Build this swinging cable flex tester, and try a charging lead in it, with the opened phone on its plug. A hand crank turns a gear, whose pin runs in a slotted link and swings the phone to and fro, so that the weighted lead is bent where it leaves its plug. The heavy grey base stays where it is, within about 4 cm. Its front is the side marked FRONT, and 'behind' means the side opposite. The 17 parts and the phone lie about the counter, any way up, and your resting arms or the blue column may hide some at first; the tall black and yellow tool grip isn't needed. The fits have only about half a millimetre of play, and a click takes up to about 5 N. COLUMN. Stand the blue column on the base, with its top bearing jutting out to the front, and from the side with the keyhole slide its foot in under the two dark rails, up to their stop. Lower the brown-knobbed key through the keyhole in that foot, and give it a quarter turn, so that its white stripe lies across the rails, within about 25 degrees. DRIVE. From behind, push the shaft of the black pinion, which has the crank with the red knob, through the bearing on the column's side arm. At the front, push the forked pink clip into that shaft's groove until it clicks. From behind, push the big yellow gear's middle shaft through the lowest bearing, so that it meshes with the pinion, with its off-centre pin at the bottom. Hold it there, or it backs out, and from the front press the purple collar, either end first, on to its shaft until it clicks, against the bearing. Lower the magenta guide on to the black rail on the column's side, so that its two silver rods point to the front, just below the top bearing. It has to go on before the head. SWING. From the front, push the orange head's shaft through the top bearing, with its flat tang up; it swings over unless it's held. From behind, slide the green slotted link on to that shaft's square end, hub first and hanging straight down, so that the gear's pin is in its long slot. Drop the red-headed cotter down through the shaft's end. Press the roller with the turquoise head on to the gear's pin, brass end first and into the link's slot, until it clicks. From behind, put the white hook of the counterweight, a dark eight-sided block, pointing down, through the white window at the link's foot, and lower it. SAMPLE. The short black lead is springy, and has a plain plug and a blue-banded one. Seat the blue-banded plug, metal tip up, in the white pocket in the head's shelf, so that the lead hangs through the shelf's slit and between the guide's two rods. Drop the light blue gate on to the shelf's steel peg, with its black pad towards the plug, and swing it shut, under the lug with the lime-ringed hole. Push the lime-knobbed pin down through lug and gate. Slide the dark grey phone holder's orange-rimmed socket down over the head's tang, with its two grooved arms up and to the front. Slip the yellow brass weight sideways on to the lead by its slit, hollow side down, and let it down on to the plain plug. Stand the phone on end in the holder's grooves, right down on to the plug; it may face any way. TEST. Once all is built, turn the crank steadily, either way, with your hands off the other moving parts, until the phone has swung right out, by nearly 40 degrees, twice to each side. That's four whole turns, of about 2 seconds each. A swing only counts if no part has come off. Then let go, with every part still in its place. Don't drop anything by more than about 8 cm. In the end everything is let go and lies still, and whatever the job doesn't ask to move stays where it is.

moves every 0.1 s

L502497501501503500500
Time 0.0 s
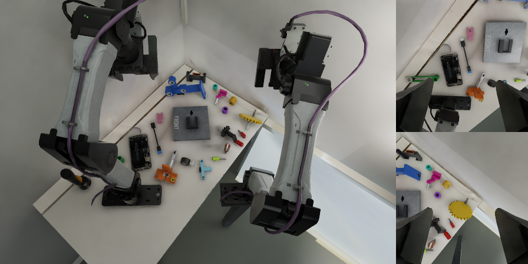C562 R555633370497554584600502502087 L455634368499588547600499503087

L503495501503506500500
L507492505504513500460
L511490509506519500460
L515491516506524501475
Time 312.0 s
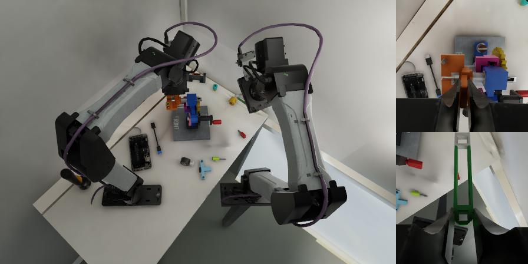C562 R541650353494586551593487534024 L482659374498582558600500504008

L509499500
L508499499
L504499499
L504499499
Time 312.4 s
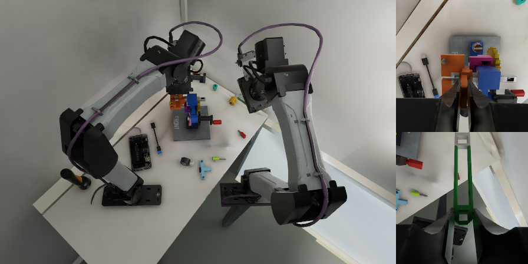C562 R541650353494586551593487534024 L485659374498582557600500504008

L505499499
L506499499
L506499499500498500493
L505499499
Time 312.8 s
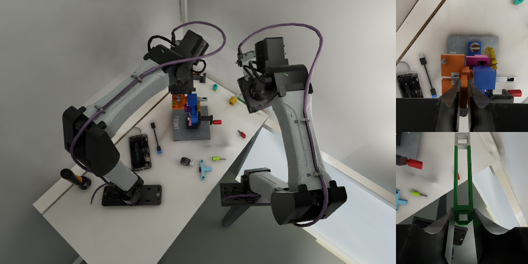C562 R541650353494586551593487534024 L486659374498582557600500504008

L504499499
L503499499
L502499499
L502499499
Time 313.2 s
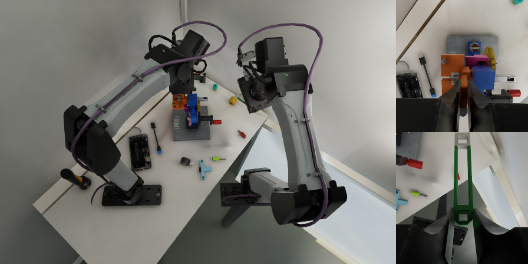C562 R541650353494586551593487534024 L487659374497582557600500504008

L502499499
L502499499
L502500500
L502500500
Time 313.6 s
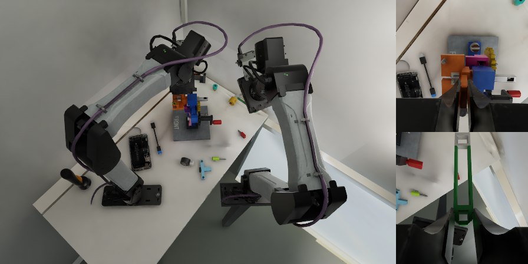C562 R541650353494586551593487534024 L487659374496582557600501506008

hold
hold
L502499500
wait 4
R500495499500501502490
R500491499500503505490
R499484499500508510490
